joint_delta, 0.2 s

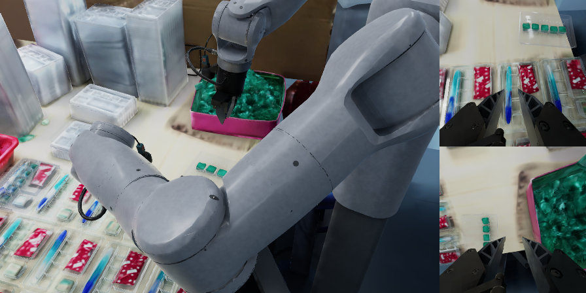R joints -11 -46 -13 -108 152 23 -69, 365 -111 106, 9 1 -100, 4 -100 0, 30. L joints 46 -36 -22 -86 -14 23 -56, 400 182 43, 5 -42 -91, -99 -14 1, 26. Camera -28 677 759, 35 -68 -65, -88 -47 2

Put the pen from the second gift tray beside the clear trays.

R502509498495492516508501 L490496501509507490490501
